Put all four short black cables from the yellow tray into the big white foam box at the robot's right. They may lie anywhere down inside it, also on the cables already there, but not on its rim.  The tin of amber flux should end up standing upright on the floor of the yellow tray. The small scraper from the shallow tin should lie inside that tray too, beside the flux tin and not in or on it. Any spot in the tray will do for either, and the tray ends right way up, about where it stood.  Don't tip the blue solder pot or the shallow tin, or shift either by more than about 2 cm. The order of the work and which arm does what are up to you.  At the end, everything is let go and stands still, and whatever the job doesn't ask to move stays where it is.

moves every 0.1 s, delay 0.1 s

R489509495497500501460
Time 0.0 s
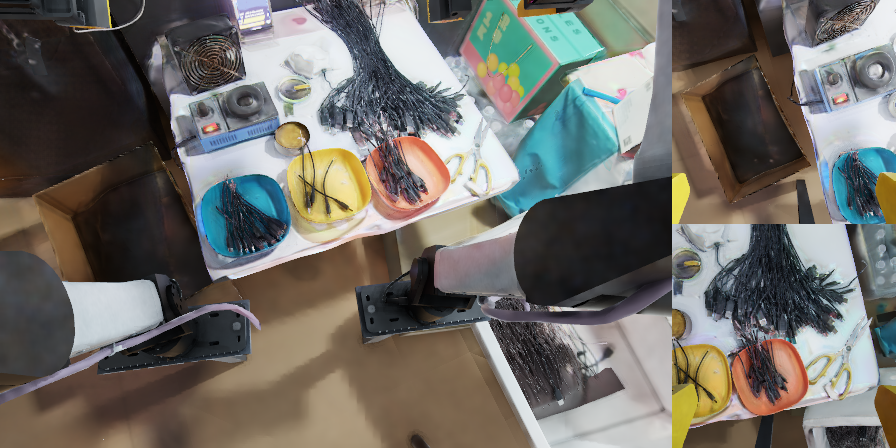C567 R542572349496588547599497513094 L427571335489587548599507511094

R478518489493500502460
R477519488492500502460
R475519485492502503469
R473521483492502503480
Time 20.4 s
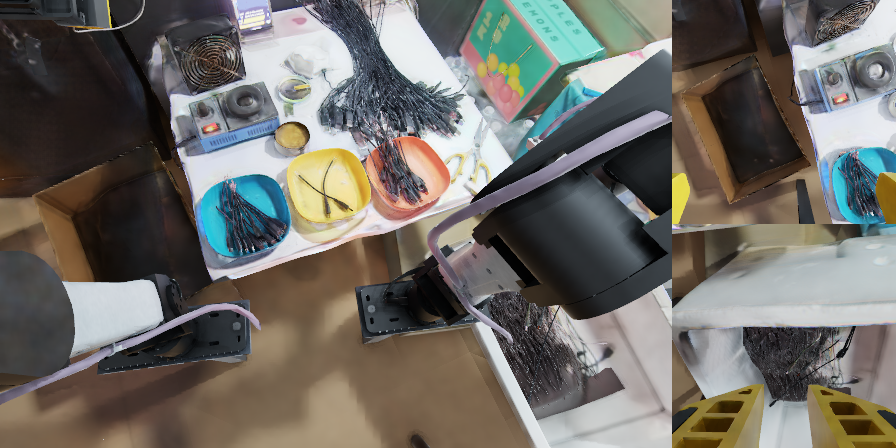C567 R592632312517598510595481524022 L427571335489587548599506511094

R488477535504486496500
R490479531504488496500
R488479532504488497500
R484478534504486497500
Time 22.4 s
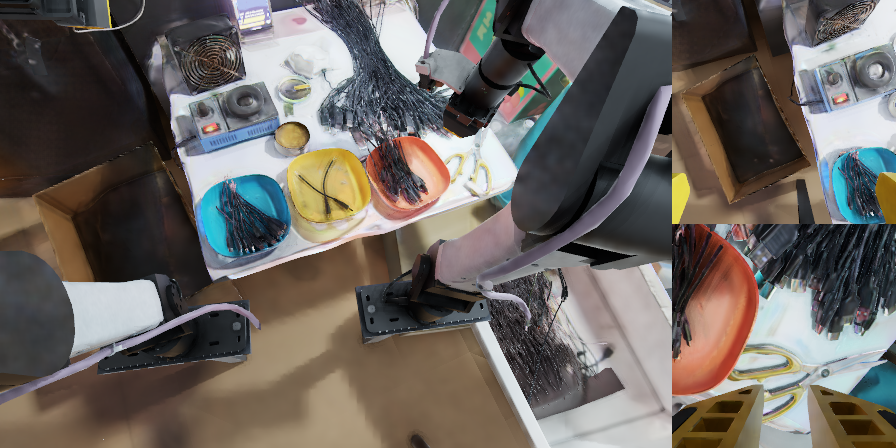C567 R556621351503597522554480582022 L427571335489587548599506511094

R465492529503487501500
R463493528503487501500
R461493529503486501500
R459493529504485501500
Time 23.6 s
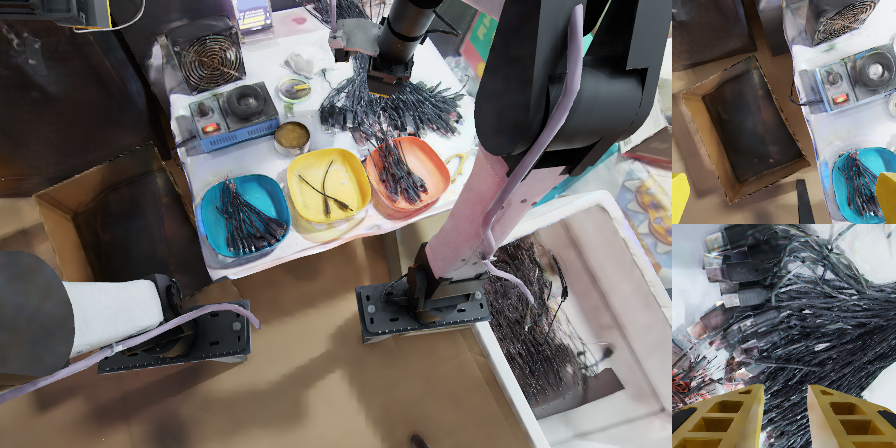C567 R523622372491597522514479597022 L427571335489587548599506511094

R465495522503486501500
R463495522503485502500
R460497521502484502500
R459497522502483502500
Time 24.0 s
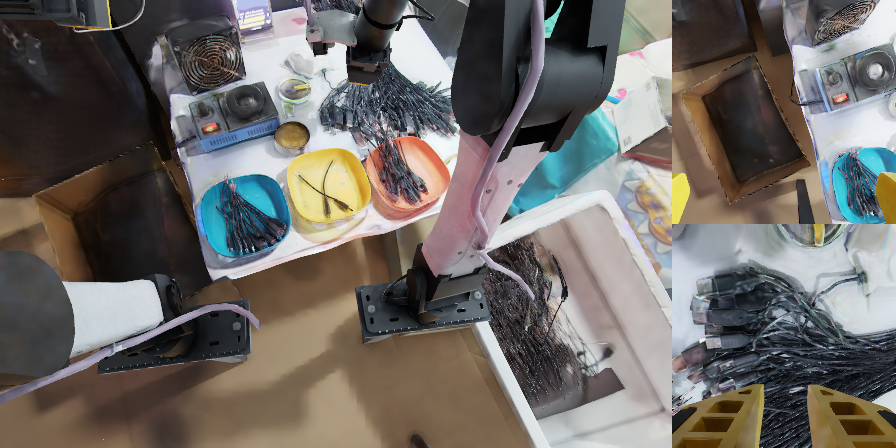C567 R514622377487597522502478598022 L427571335489587548599506511094

R466496518502486501500
R466497516502486501500
R465496518502486501500
R460497522503484502500
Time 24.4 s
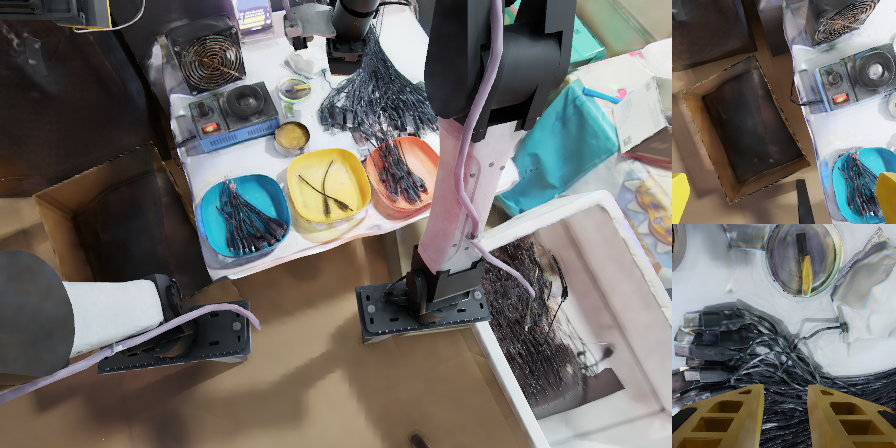C567 R504622383484597519489479597022 L427571335489587548599506511094

R459499520502484502500
R462507517501484501500
R465512515500484501500
R474512510500488500500
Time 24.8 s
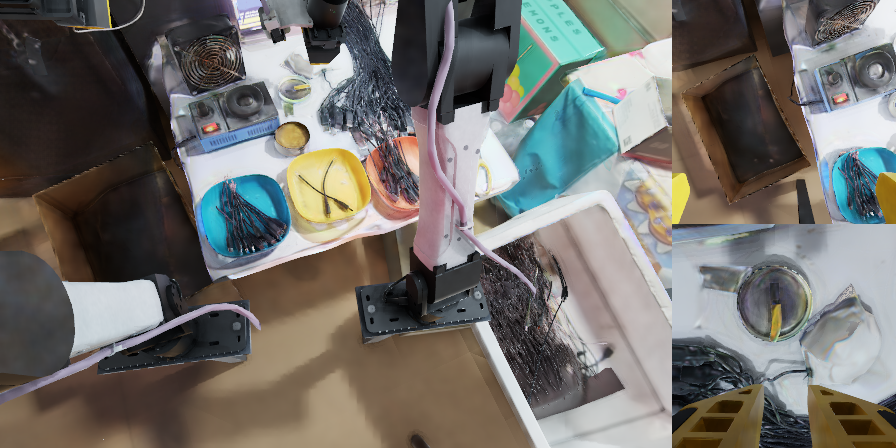C567 R494624389480597517476478595022 L427571335489587548599506511094

R482514506498492500500
R488513503498495499500
R490514503498497499500
R491514502498497499500
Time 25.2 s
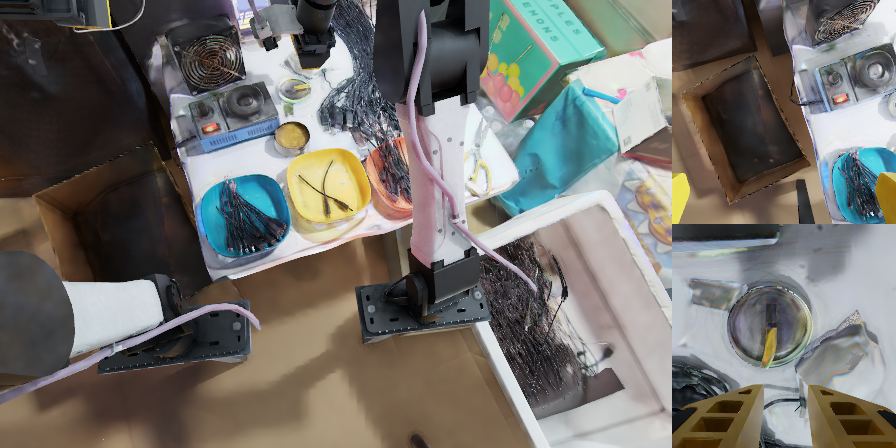C567 R490630390481597512469483594022 L427571335489587548599506511094

R491511502498497499500
R491509502
R491507503500498500500
R491508501499498500500
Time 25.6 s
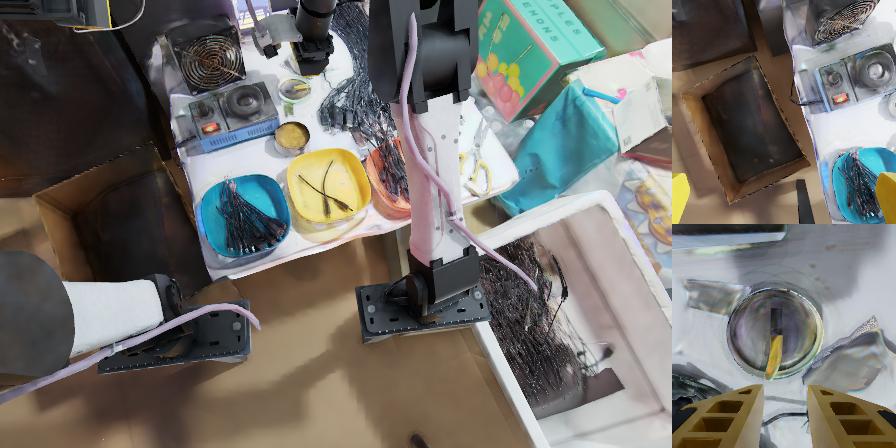C567 R490633390482598509469486594022 L427571335489587548599506511094

R491510501498498499500
R491508502
R491504502
R491500502
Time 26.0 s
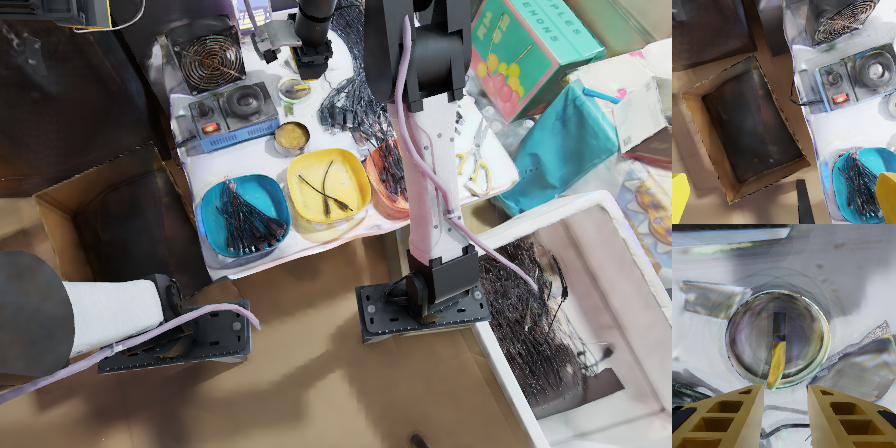C567 R490636390483598506468488594022 L427571335489587548599506511094

R491499502
R491499502
R492499503
R493500502
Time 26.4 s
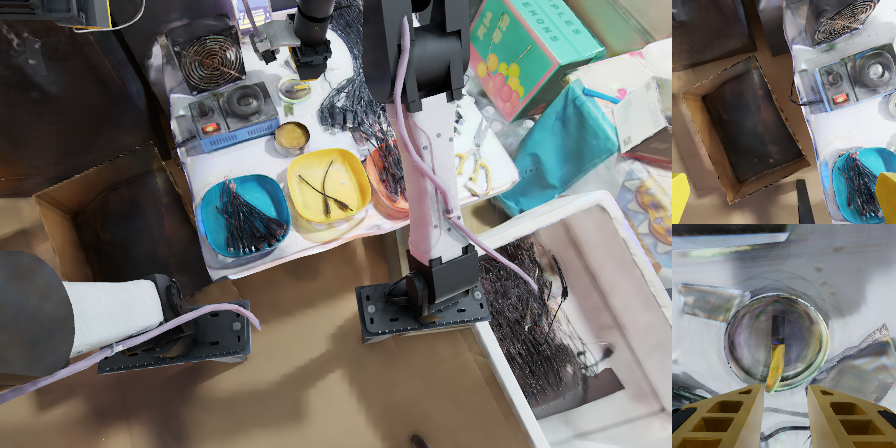C567 R489636390482598507468488594022 L427571335489587548599506511094

R497501501
hold
hold
hold
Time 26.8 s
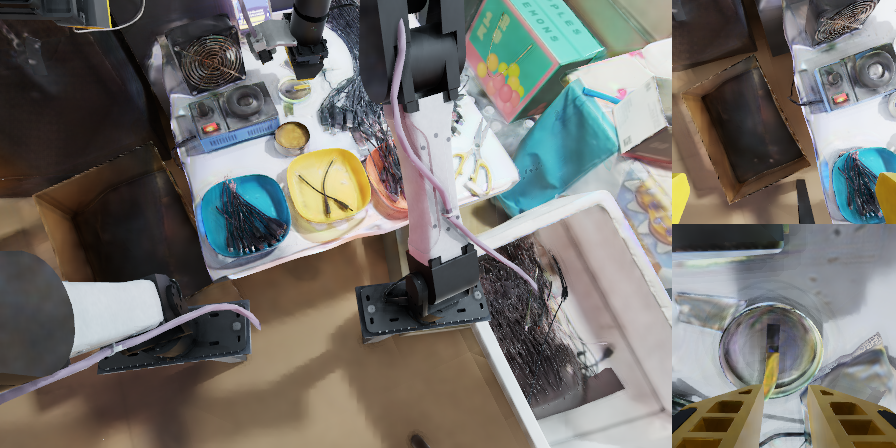C567 R488636390482598507467487594022 L427571335489587548599506511094

hold
R500504499499501499500
R500508498497503499500
R500513497496503498500
R501515497496503498500
R500511497497503499500
R501508498497502499500
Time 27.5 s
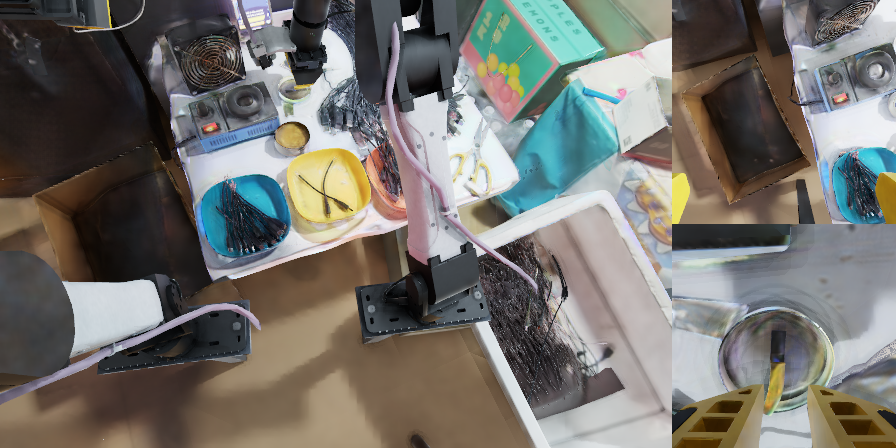C567 R488640390484599504468491594022 L427571335489587548599506511094

R501507498498502499500
R501508498
R501509497498502499500
R502511496497502498500
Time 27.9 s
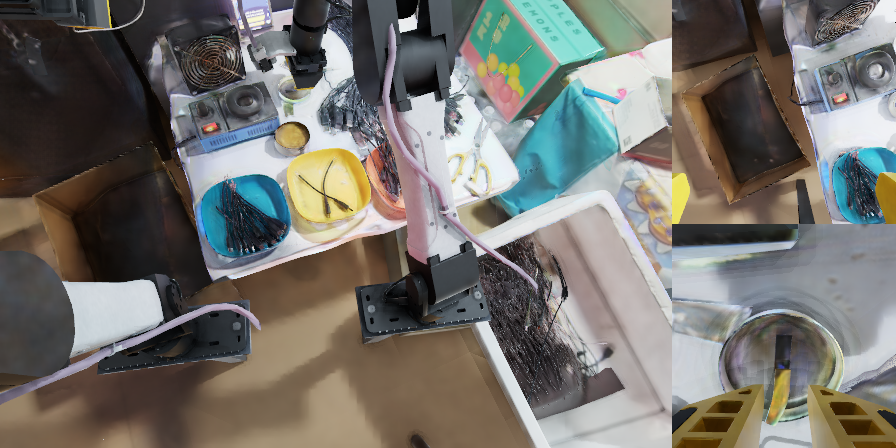C567 R488642389484599502468493594022 L427571335489587548599506511094

R502513495496502498500
R502510496497502498500
R501504499
hold
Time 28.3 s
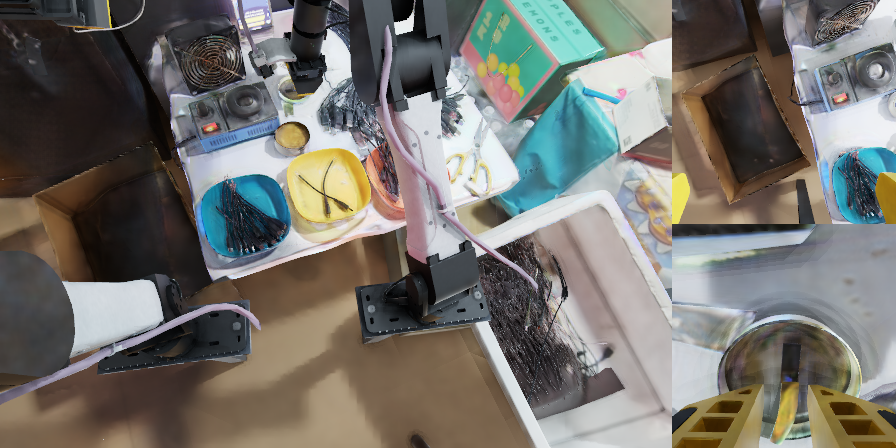C567 R489645388486599499468496595022 L427571335489587548599506511094

hold
hold
hold
R500500499500501500495
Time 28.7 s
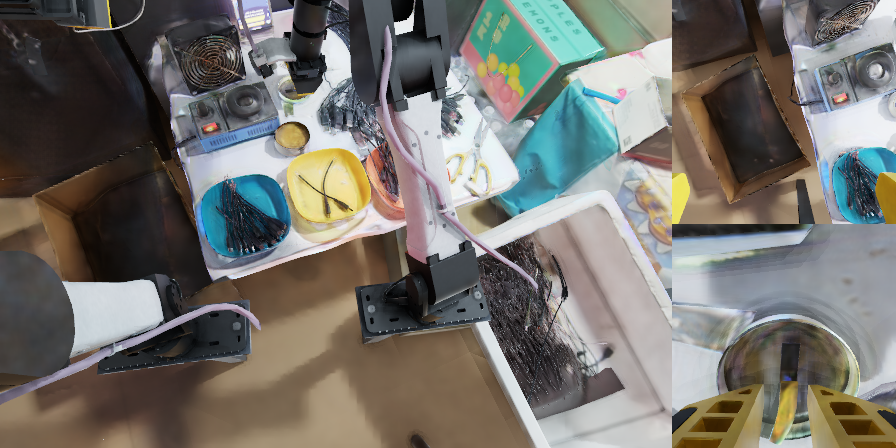C567 R488645388486599499469496595022 L427571335489587548599506511094

R500500500500500500495
R500500500500500500494
R500500500500500500494
R501500500500500500494
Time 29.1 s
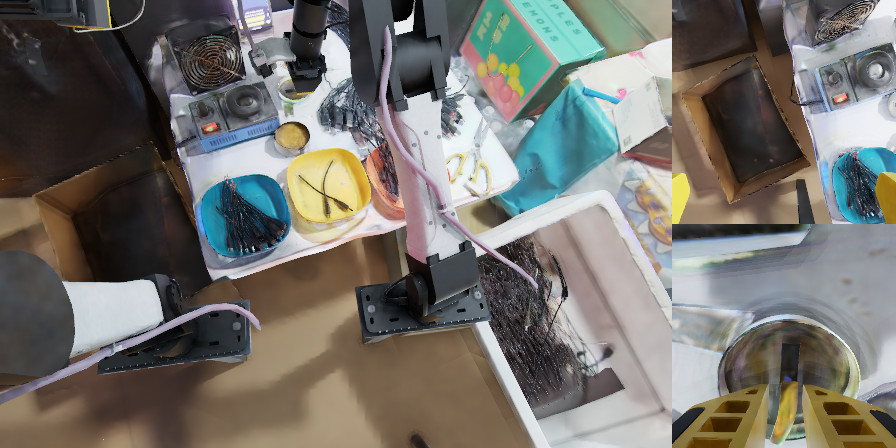C567 R488645388486599499469496595014 L427571335489587548599506511094

R500500500500500500495
R500500500500500500495
R500500500500500500495
R500501500500500500495
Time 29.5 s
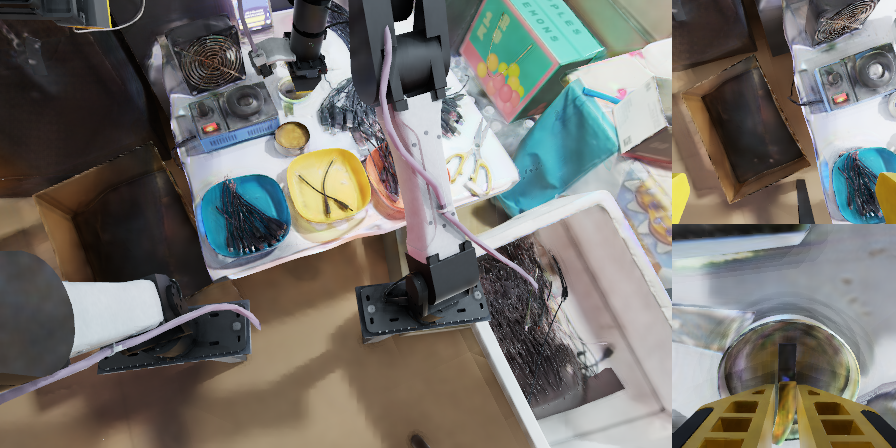C567 R488645388486599499469496595010 L427571335489587548599506511094

R500500500500500500495
R500500500500500500507
hold
hold
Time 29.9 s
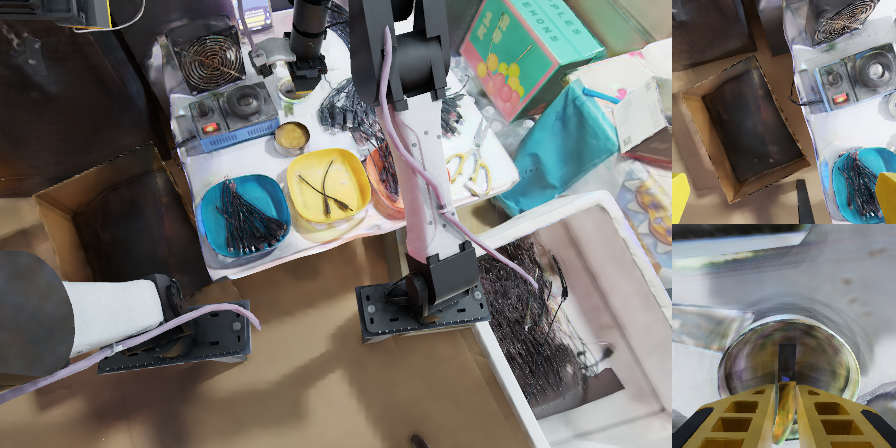C567 R488645388486599499469496595010 L427571335489587548599506511094

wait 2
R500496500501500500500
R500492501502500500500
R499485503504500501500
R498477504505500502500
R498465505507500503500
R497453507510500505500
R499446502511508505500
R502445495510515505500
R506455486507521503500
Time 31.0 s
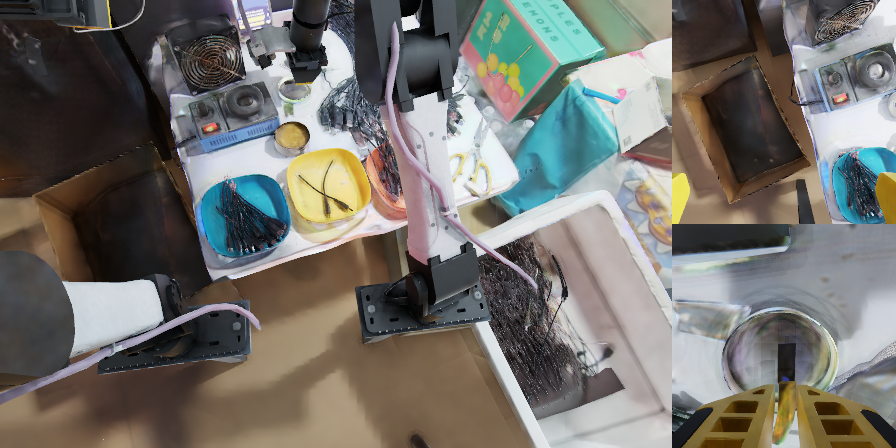C567 R488638389484599505473491596010 L427571335489587548599506511094

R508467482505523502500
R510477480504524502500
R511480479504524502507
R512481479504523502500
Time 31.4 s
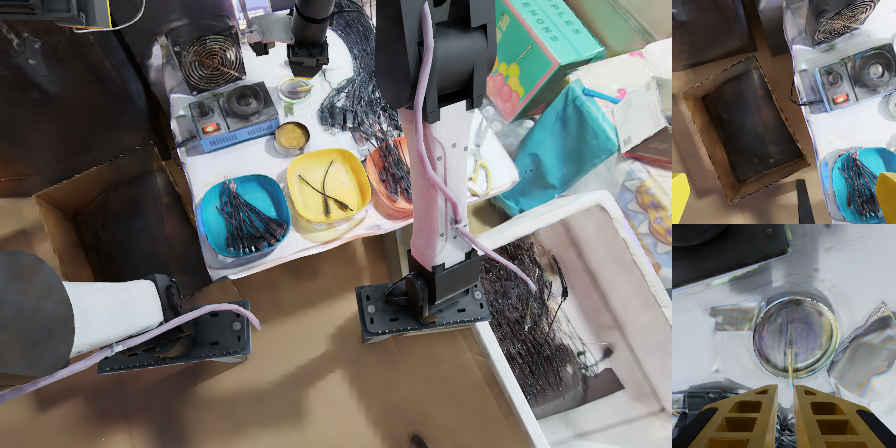C567 R490630382484598514496486599006 L427571335489587548599506511094

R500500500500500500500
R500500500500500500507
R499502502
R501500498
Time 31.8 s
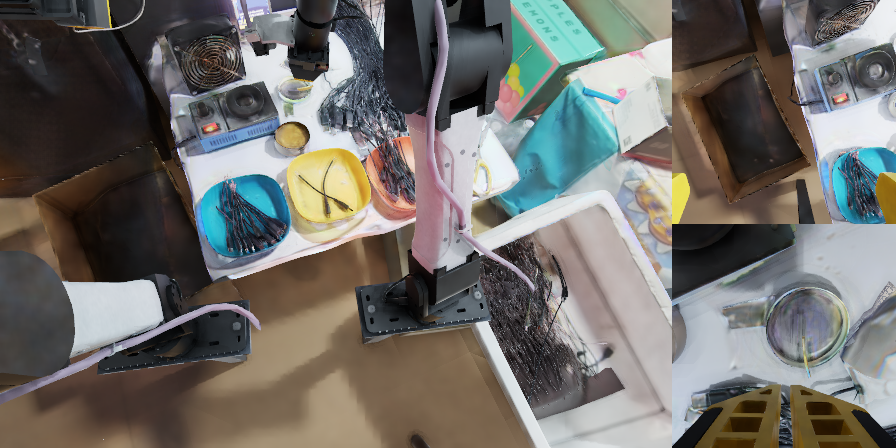C567 R491630381485598515502485599003 L427571335489587548599506511094

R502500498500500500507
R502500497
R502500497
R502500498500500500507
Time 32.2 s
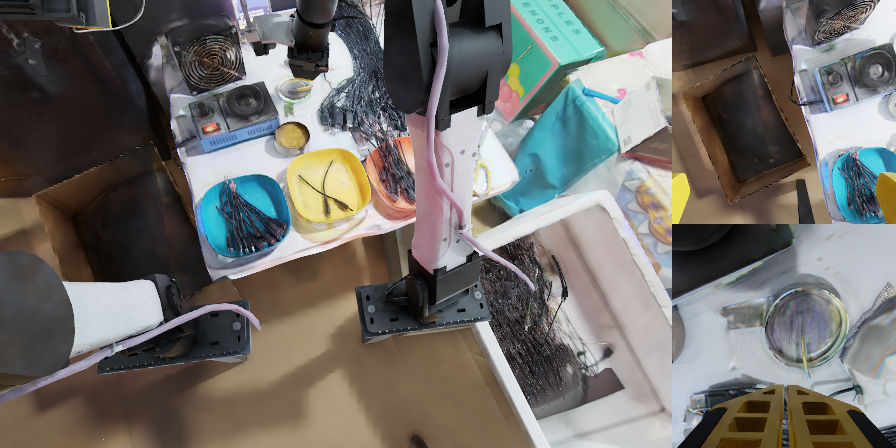C567 R491630381485598515502485599000 L427571335489587548599506511094

R501499498
R501497499
R501497499
R500496500
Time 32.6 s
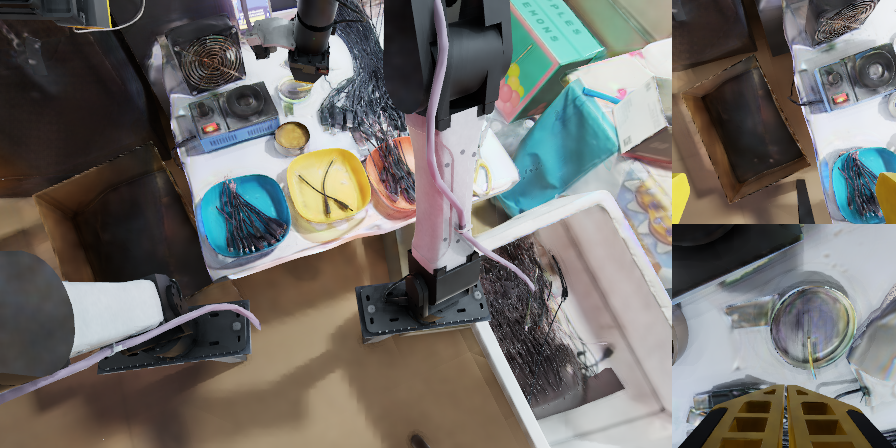C567 R491631380486598514502486599000 L427571335489587548599506511094

R500495501
R500495501
R500495501
R500500507500497501518
R500505512498495501518
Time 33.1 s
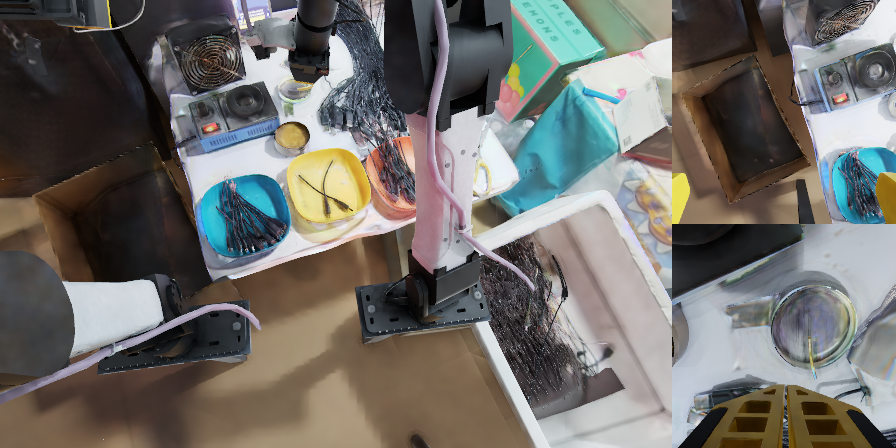C567 R491631380486598514501486599004 L427571335489587548599506511094

R500506513498495501510
R498512515497494501500
R502520513494495499500
R503523513494495499500
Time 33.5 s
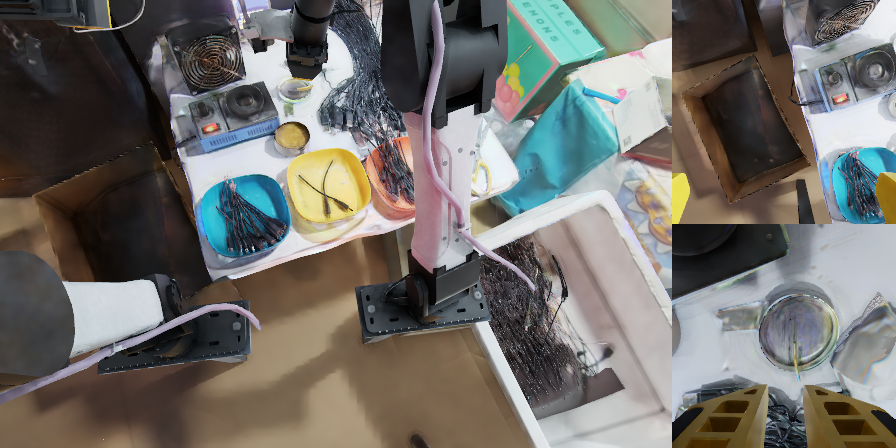C567 R490629383484598514496485599017 L427571335489587548599506511094

R503520512495496500500
R503517511495496500500
R502516511495496500500
R502517511495496500500
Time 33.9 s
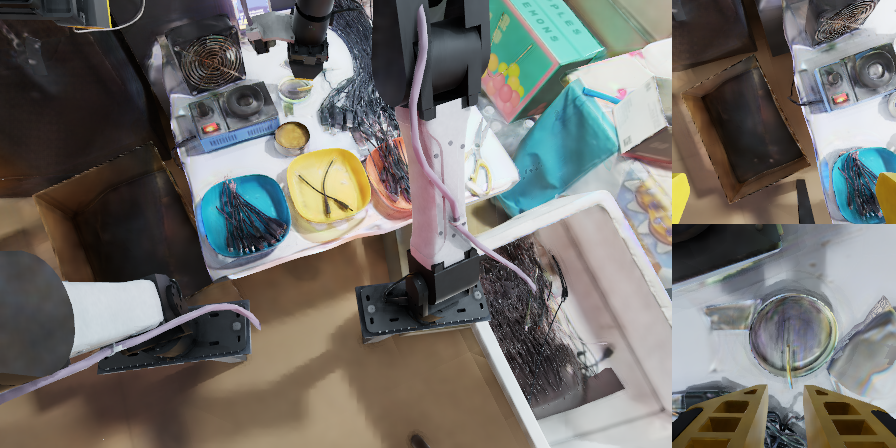C567 R490631386484598510492488599017 L427571335489587548599506511094

R503519511495496500500
R503518509496498501500
R503516506496499501500
R503514503496499500500
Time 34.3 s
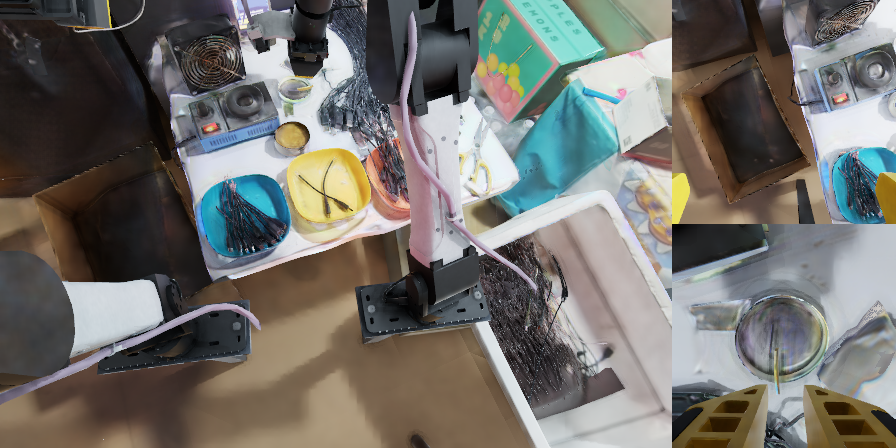C567 R490633388484598509489489599017 L427571335489587548599506511094

R503514503496500500500
R503514504496500500500
R503515504496500500500
R503513502497500500500
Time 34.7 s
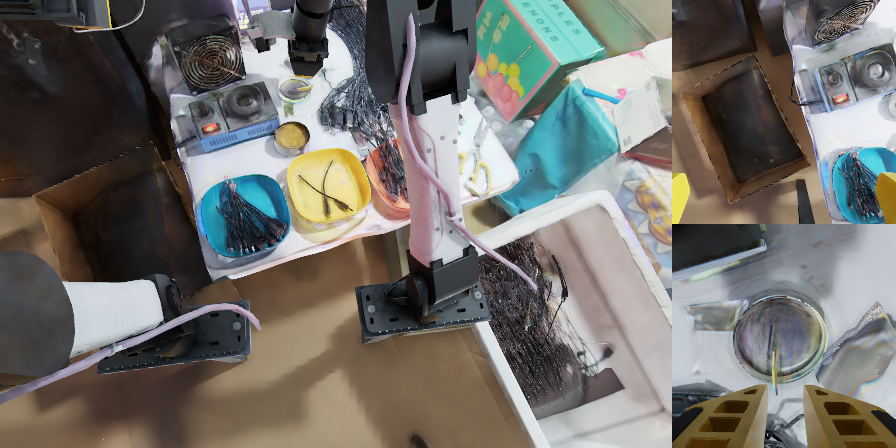C567 R490634388484598508489490599017 L427571335489587548599506511094

R502508501
hold
hold
hold
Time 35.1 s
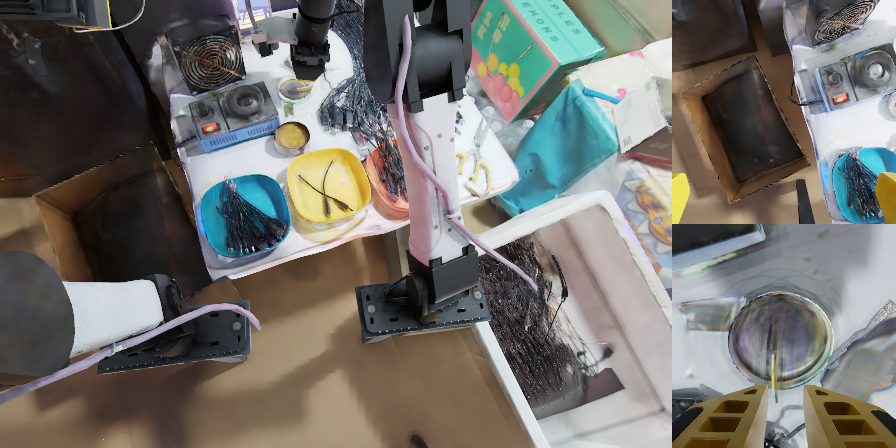C567 R490636389484599506489492599017 L427571335489587548599506511094

hold
R500504500499500500500
R499508500498500499500
R500513499497500498500
R500515498497500498500
R501511498
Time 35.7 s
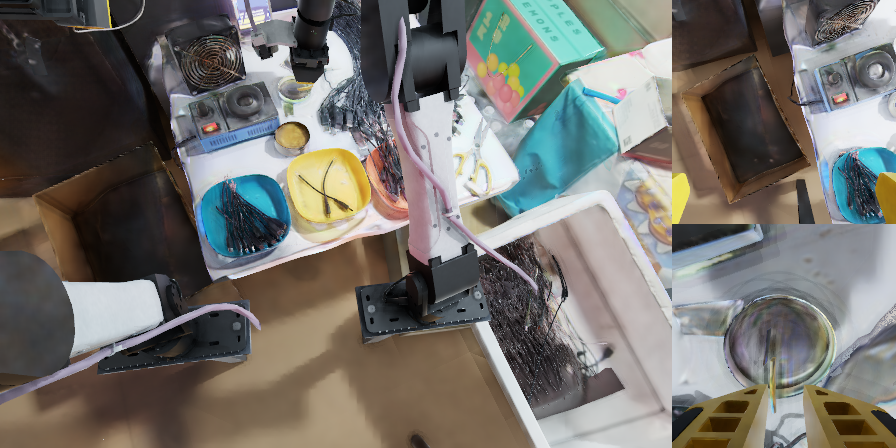C567 R490639389484599504489494599017 L427571335489587548599506511094

R501508498498500499500
R501507497
R501509498498500499500
R501510497497500498500
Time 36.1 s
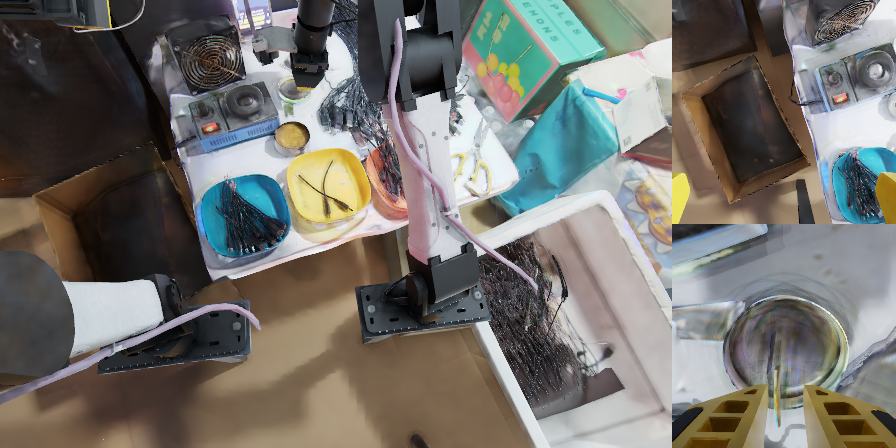C567 R490641388485599502489496599017 L427571335489587548599506511094

R501512496497500498500
R501510497
R501505498
R501503497
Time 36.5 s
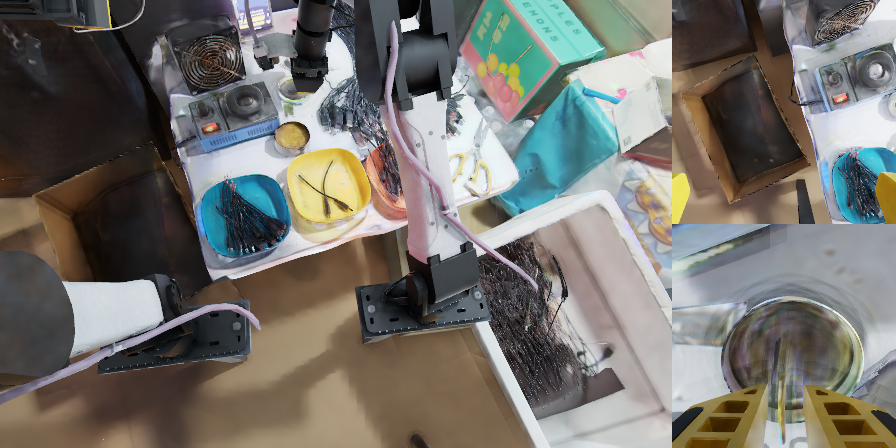C567 R491644388486599499489499599017 L427571335489587548599506511094

R501503497
R501503497
R501503497
R501503497
R501503498
R500502499
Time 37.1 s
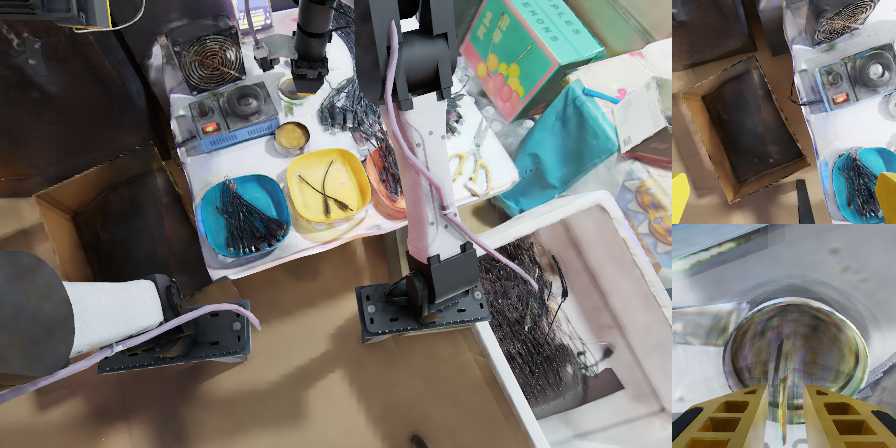C567 R491645387486599499489500599017 L427571335489587548599506511094

hold
hold
hold
hold
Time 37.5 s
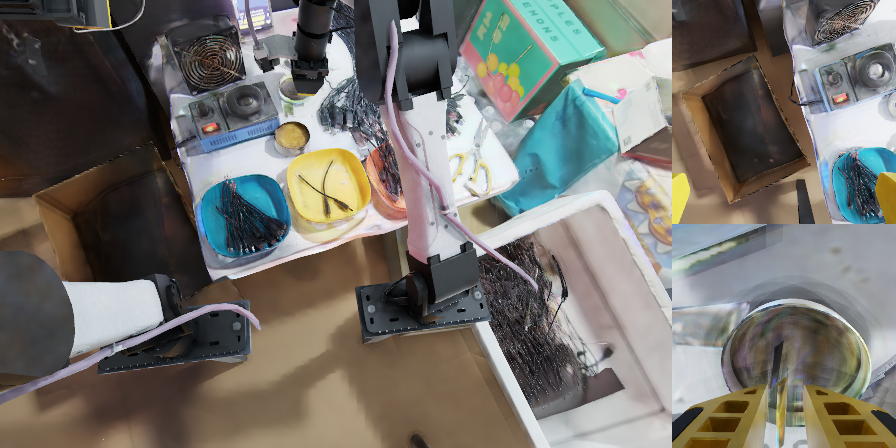C567 R491645387486599499489500599017 L427571335489587548599506511094

hold
hold
hold
hold
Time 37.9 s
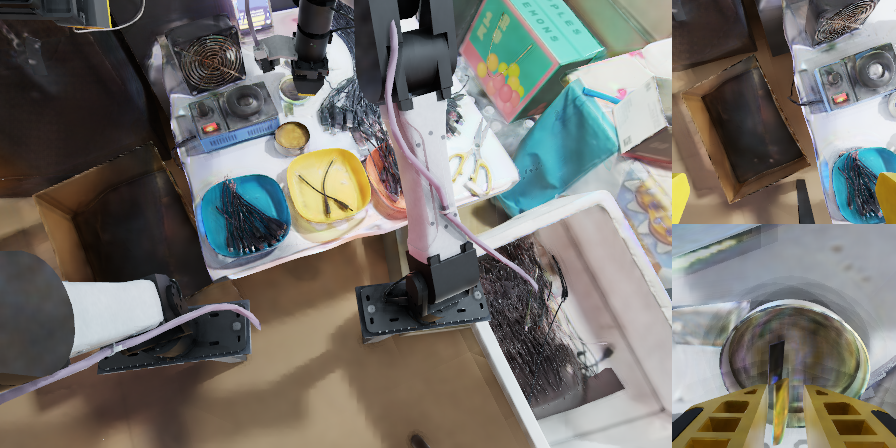C567 R491645387487599499489500599017 L427571335489587548599506511094

hold
hold
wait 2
R500500499
R500500498
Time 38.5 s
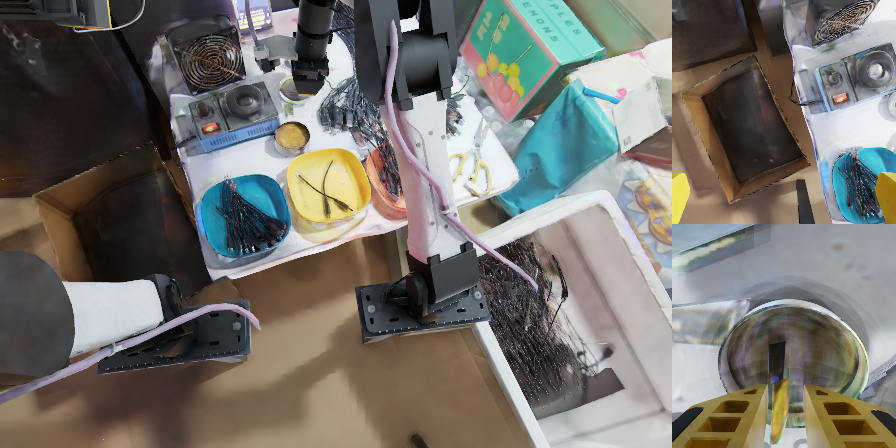C567 R491645387487599499489500599017 L427571335489587548599506511094

R500500497
R500499497
R500499496
R500499495
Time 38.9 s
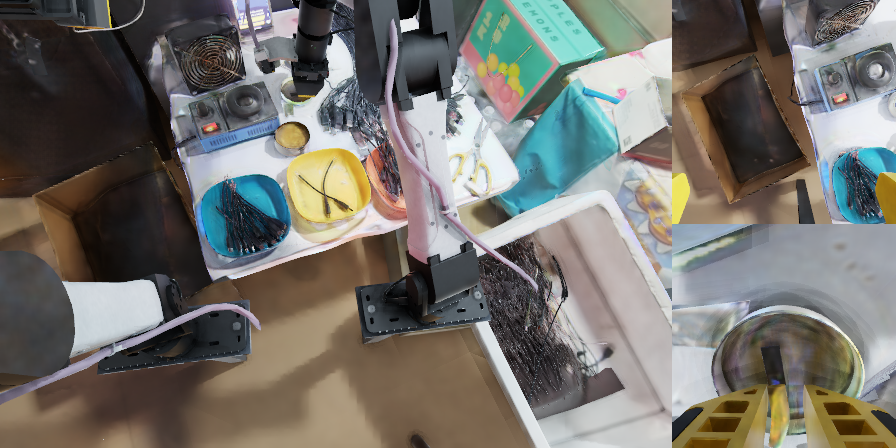C567 R491646387487599499489499599017 L427571335489587548599506511094

R501499496
R501499496
R501499496
R501499496
R501499496
R501499496
R501499496
R501499496
R501499496499500499495
R501498496499500499495
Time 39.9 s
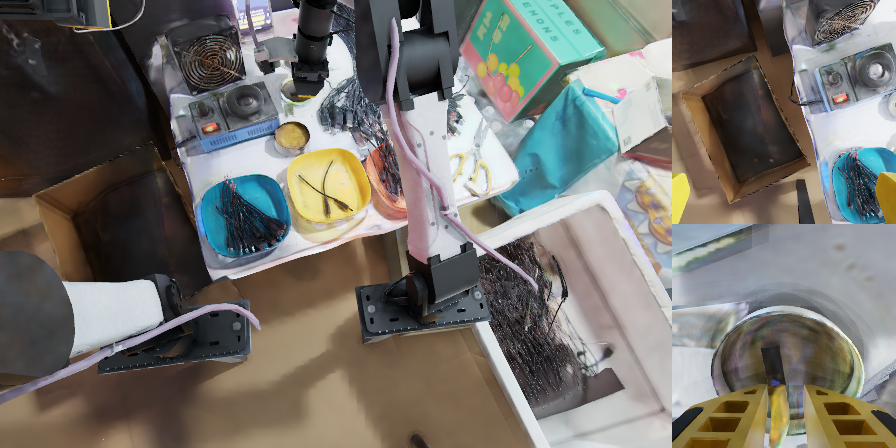C567 R491646387487599500489499599017 L427571335489587548599506511094

R501498496499501499494
R500498497500500500495
R500498498500500500495
R500498497499500499495
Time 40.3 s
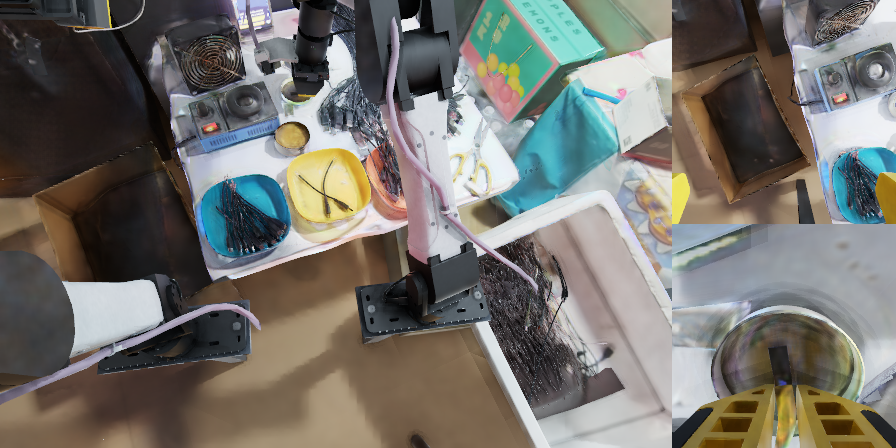C567 R491646387487599499489499599010 L427571335489587548599506511094

R500498497499500499495
R500498499500500500495
R499498499500500500507
R500498499
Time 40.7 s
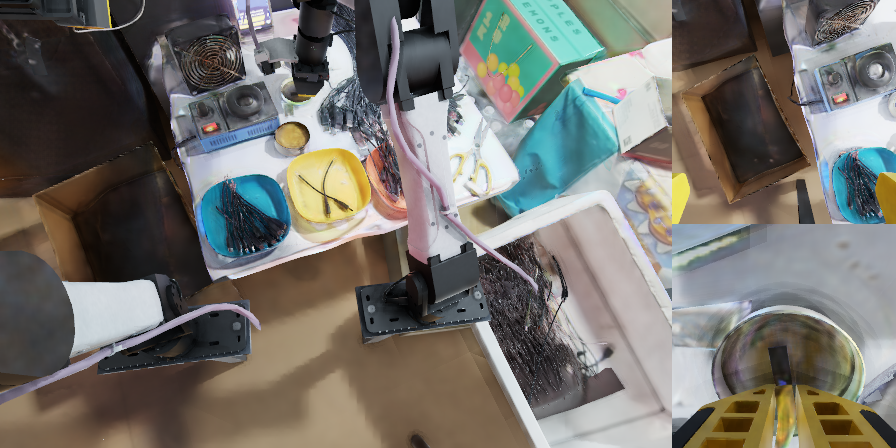C567 R491646387487599499489499599009 L427571335489587548599506511094

R500498499
R499498499
R500498499
R500498499
R499498500
R499498500
R499498501
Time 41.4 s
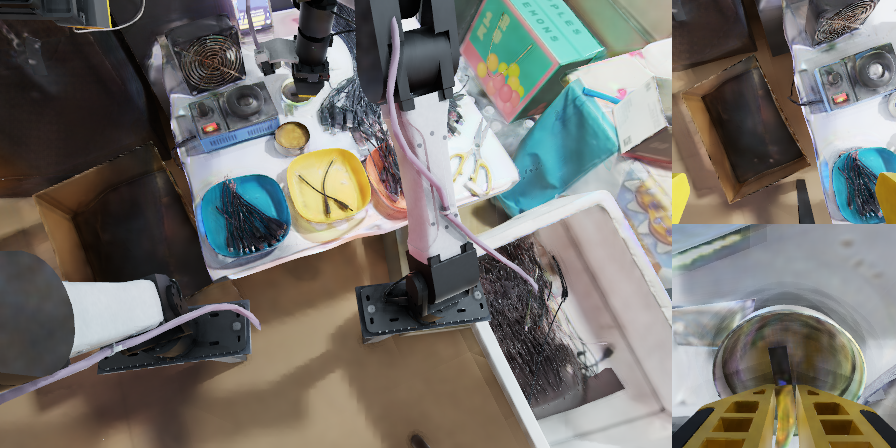C567 R491646386487599499489500599010 L427571335489587548599506511094

R499498501
R499498501
R499498501
R499498501
R499498501
R499498501
R499499501
R499498501
R499499501
R499499501
R499499501
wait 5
R499495501
R498491502502500501500
R497483505504500502500
R497475506506500503500
R497466508508500504500
R497460508509500504500
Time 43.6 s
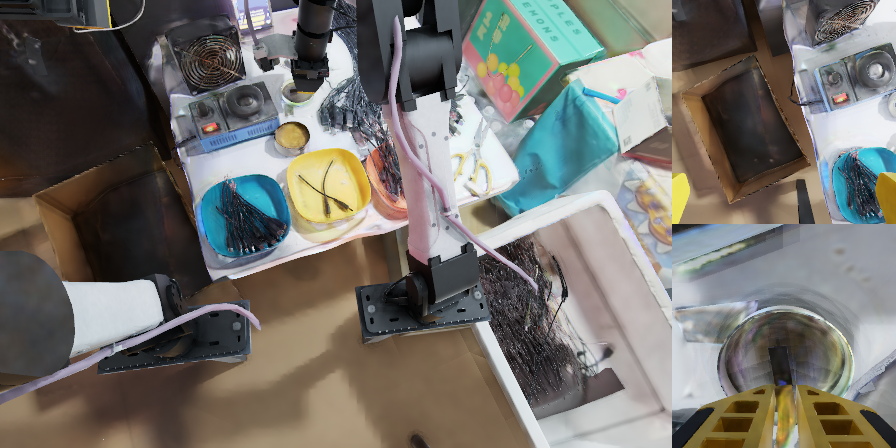C567 R491642387486599501489497599010 L427571335489587548599506511094

R501464499507508503500
R505469492505515502500
R508476486504521502500
R508481485504523501500
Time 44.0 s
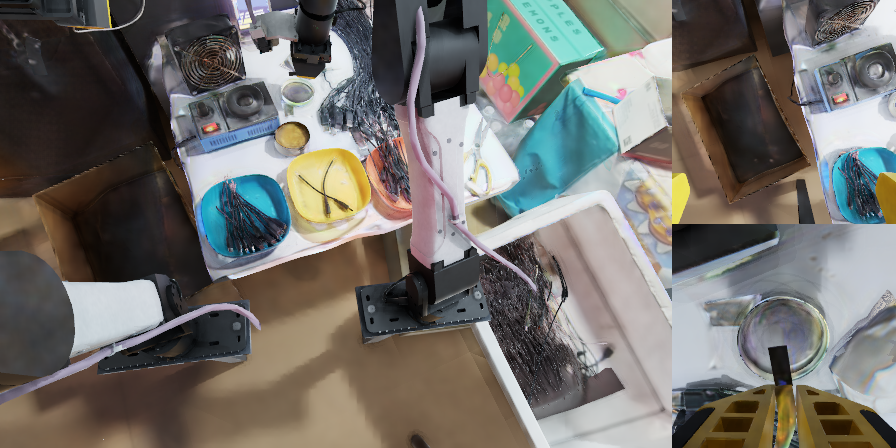C567 R491631385484598509496490599010 L427571335489587548599506511094

R509487483503523501500
R510491483502523501500
R510495483502523501500
R511497482502523501500
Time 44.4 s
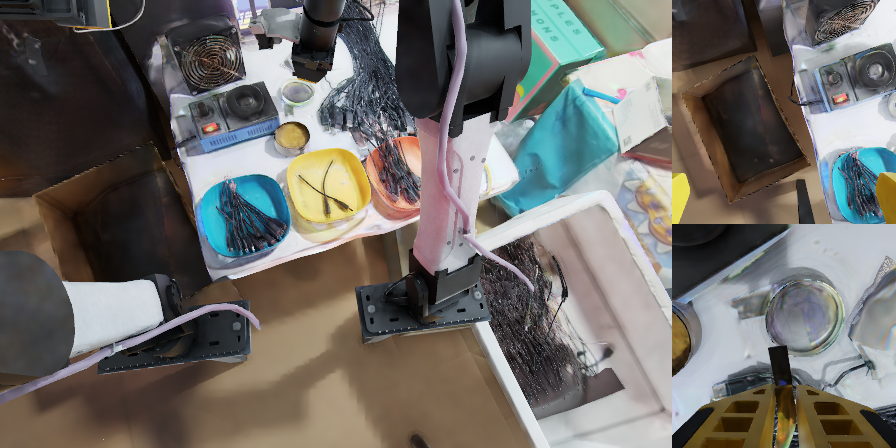C567 R493627378485598516517487598010 L427571335489587548599506511094

R511498481502523500500
R511498480503523500500
R512498480503524501500
R513498478503525501500
